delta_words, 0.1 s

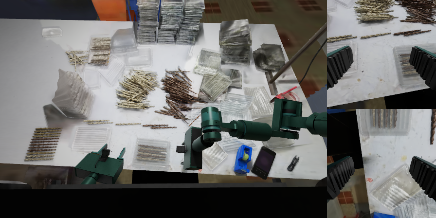R 89 731 144, -16 99 4, 11 -2 99, 80. L -231 717 162, 16 65 75, 98 -1 -20, 80. Base. Camera 874, -1 89 46, 100 1 0

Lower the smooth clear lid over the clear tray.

done
